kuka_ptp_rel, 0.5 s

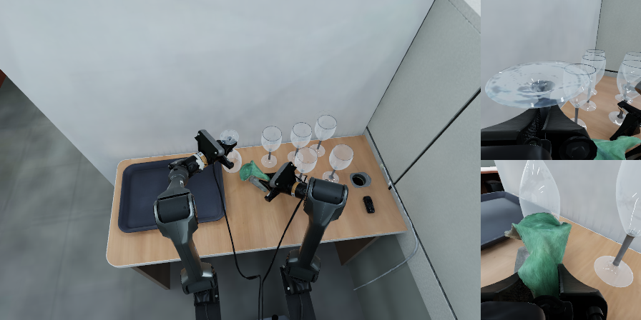R joints -26 111 -35 -80 -61 23, 356 -98 63, 61 68 -41, 74 -68 -2, 29. L joints 5 108 -61 80 -62 -49, 443 10 198, 54 -82 -18, -84 -54 0, 6. Camera -173 26 1047, 54 -4 -84, -11 -99 -3

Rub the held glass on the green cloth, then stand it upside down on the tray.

R: PTP_REL {A1 0.16, A2 0.21, A3 -0.07, A4 0.20, A5 0.00, A6 -0.14}
R: GRIP(0.0)
L: GRIP(0.0)
